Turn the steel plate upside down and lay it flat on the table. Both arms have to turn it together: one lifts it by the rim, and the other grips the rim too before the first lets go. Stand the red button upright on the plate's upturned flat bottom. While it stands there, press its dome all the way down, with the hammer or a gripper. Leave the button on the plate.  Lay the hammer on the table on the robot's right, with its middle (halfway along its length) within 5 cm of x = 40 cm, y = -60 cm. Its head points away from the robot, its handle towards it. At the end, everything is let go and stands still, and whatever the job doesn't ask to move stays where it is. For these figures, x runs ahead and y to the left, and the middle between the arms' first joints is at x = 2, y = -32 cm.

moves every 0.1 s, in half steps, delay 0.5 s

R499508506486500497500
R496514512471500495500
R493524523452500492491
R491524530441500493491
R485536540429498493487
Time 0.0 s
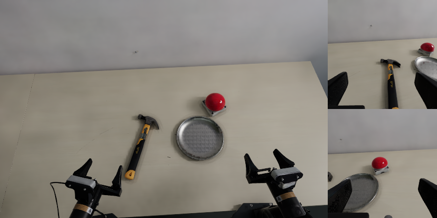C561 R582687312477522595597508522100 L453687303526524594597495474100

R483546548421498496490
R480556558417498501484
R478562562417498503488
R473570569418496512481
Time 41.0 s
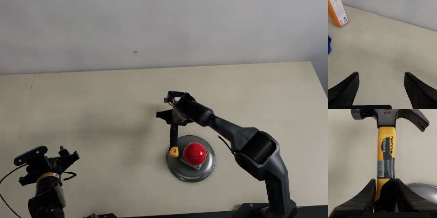C561 R515716358484596522599517499027 L412677311464559572590500545067

R640494529535498506490
R642500526536502501490
R637508517535504492490
R634514509534504486490
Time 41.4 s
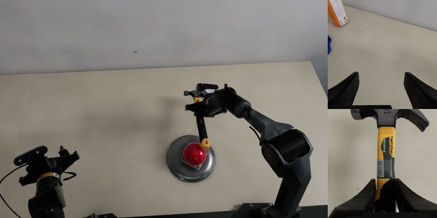C561 R541716365473594522596526509027 L412677311464559572590500545067

R594522506520504487490
R559530503508504490490
R524532504499504498490
R504538500494504502490
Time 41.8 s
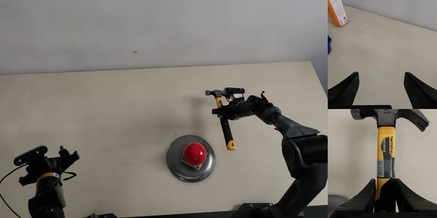C561 R566721366470590533595526514027 L412677311464559572590500545067

R497528502495504503490
R498516508497504502490
R498498515
R498496515502504503490
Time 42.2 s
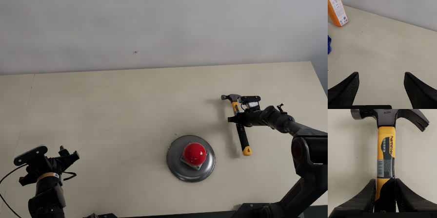C561 R582729364477590538597518516027 L412677311464559572590500545067

R498494515502506503490
R498494515502506503490
R498494515502504503490
R498494515502504503490
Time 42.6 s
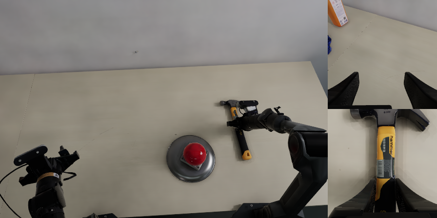C561 R582735361477591534597518515027 L412677311464559572590500545067

R497494514
R499496513
R498496511
R498496511
R499496510
R499496510
R499496510
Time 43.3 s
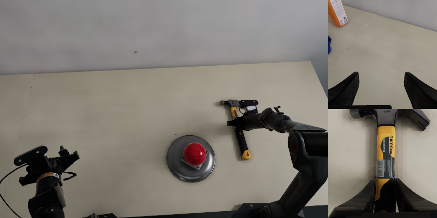C561 R582735362477591533597519515027 L412677311464559572590500545067

R499496510
R498496508
R499496506
R500496504
R502496503
R502496503
R502496503
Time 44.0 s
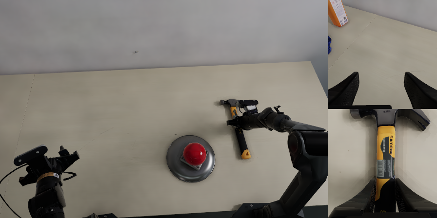C561 R581735362476591533597520514027 L412677311464559572590500545067

R502496503
R502496503
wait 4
R499498498500500500524
R498498497500498500524
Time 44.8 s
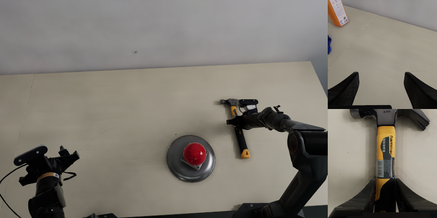C561 R581735363477591534597520514027 L412677311464559572590500545067

R497500495500498500518
R494504487
R496506486
R498508485
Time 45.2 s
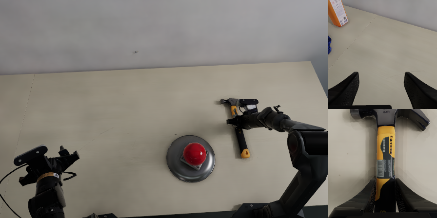C561 R582735363477591535597519513030 L412677311464559572590500545067

R497508488
R499488487
R502470485
R508434469497500502500
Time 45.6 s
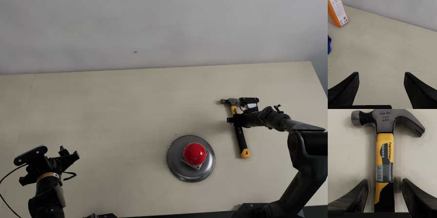C561 R582734365478590537597519513050 L412677311464559572590500545067

R512406452
R519392433
R522390422
R518420432
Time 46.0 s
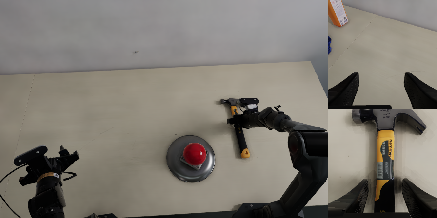C561 R582733364478590537597519513050 L412677311464559572590500545067

R515444450
R512476471
R509492485
R507502493
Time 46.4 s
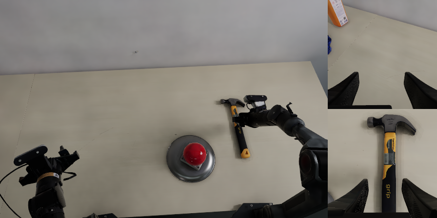C561 R583716357476590537597521514050 L412677311464559572590500545067

R507504496
R507504496
R508502497
R505502497
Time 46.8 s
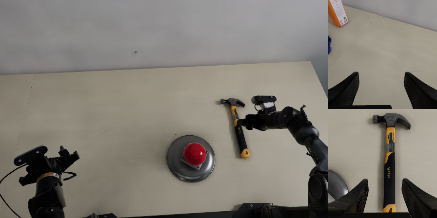C561 R584706350476590536597521514050 L412677311464559572590500545067

R503502498
hold
hold
hold
hold
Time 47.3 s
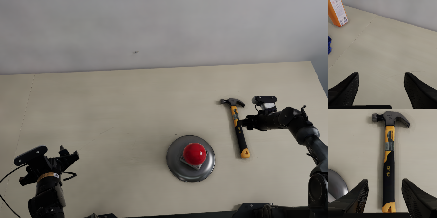C561 R585707349476591535597520514050 L412677311464559572590500545067

hold
hold
hold
hold
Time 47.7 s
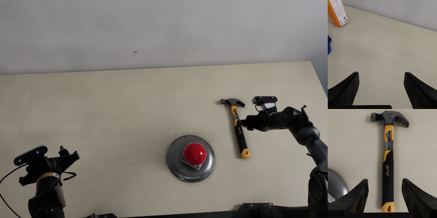C561 R585707349476591535597520513050 L412677311464559572590500545067

hold
hold
hold
hold
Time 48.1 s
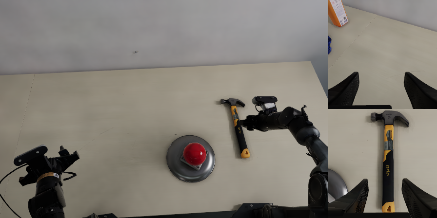C561 R585707349476591535597520513050 L412677311464559572590500545067

done
